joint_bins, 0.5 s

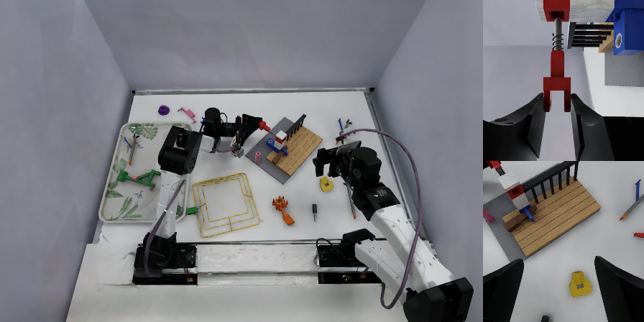R joints 14 42 32 -12 0 0, 280 -232 197, 89 23 -39, 25 -97 0, 82. L joints -18 142 85 57 76 91, 485 -19 111, -7 -100 1, -1 -1 -100, 27. Camera -173 54 959, 50 0 -87, -1 -100 0

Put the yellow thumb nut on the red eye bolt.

128 128 128 128 128 128 254 124 126 123 131 124 128 0
